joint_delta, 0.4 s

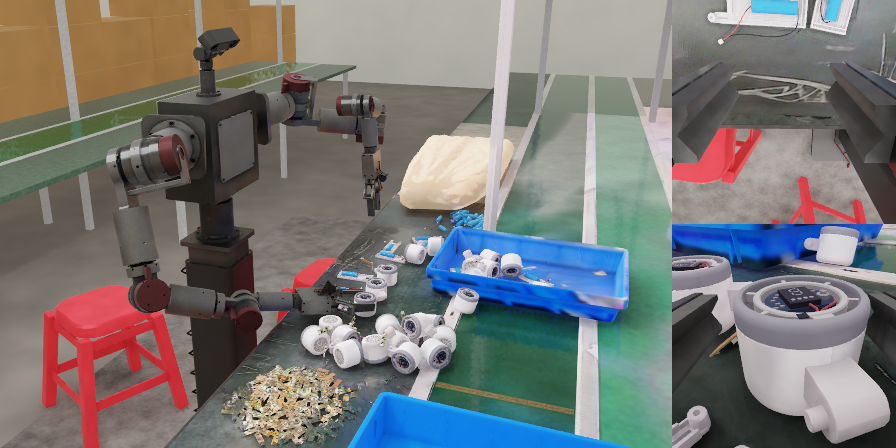R joints 105 -75 -123 -68 30 -10 -4, 453 -89 37, 78 61 -14, 62 -79 -1, 75. L joints 13 45 -23 -119 -84 102 -88, 335 355 139, 7 1 -100, 1 -100 -1, 51. Camera 932 -1681 863, -32 88 -34, 94 34 0

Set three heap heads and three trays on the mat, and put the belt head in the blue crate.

R483495574396510632462501 L500500500500500500500501
